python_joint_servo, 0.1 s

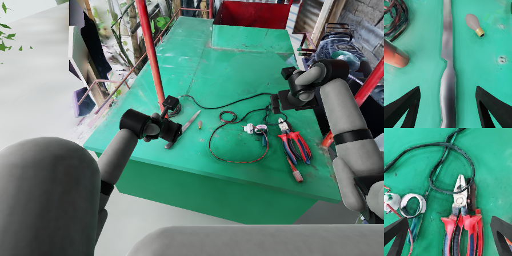R joints -17 21 2 -108 37 89 19, 588 -278 141, 49 -11 -87, 5 -99 15, 89. L joints -1 29 -12 -122 13 63 -18, 558 130 63, 57 -36 -74, -53 -85 0, 61. Torso joints 648. Base. Camera 66 58 578, 70 0 -72, 0 -100 -1
right.servo_j([-0.296, 0.371, 0.042, -1.890, 0.646, 1.553, 0.336])
right.gripper.move(0.089)
left.servo_j([-0.019, 0.505, -0.214, -2.133, 0.233, 1.097, -0.309])
left.gripper.move(0.061)
torso.move(0.648)
base.move(0.000, 0.000, 0.000)

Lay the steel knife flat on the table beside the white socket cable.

base.move(0.009, -0.006, 0.004)
